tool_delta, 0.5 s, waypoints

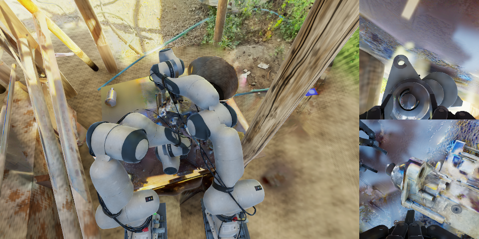R -53 974 804, 12 96 -26, -46 28 84, 0. L -58 1104 644, 4 44 90, -94 33 -12, 52. Camera 1209, -2 83 56, 100 3 0

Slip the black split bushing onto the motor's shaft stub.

R500500500500500500501 L482505452502497502499
